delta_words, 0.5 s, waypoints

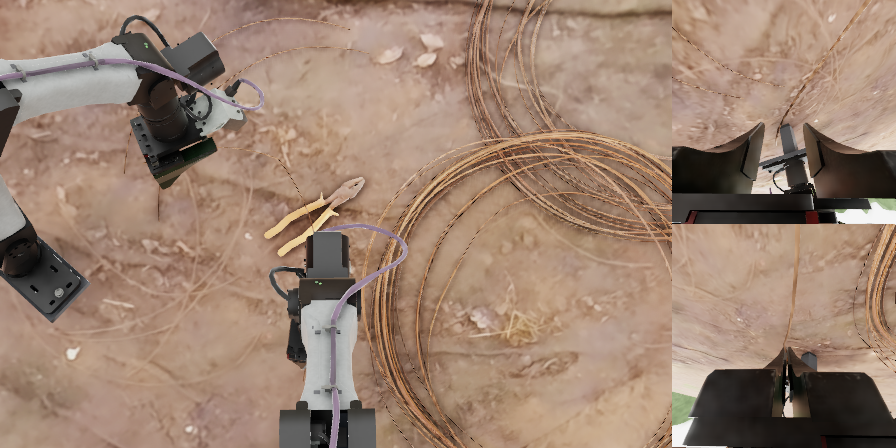R -44 1228 164, -18 98 0, 98 18 -11, 1. L -266 1217 456, 7 98 -16, 41 -18 -89, 54. Camera 1570, 0 96 29, 100 0 0

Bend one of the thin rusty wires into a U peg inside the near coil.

R down 1 near 1 tipaway 0 close 1 L left 2 tipaway 0 close 4
